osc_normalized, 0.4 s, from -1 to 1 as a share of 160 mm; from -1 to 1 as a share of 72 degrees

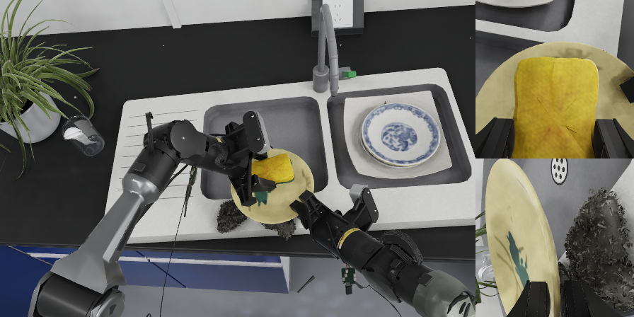R 298 5 141, 61 60 -51, -34 -37 -86, 5. L 358 71 196, 17 -57 -80, -97 -25 -3, 45. Camera 19 -8 855, 48 17 -86, 7 -98 -16

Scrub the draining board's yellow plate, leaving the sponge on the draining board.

[-0.001, 0.002, -0.004, 0.000, 0.000, 0.000, 1.00, 0.006, 0.000, -0.014, 0.003, 0.001, -0.002, 0.18]
